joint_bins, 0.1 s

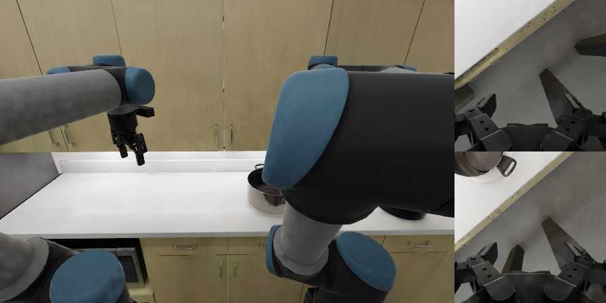R joints -204 -117 116 -90 -90 19, 332 -287 495, 2 0 -100, -68 -74 -1, 85. L joints -203 -117 115 -90 -91 17, 331 290 496, 2 -2 -100, -64 -76 0, 85. Camera -300 39 800, 91 -8 -41, -8 -100 0

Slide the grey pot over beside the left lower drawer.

128 130 129 123 129 126 255 128 128 128 128 128 128 255
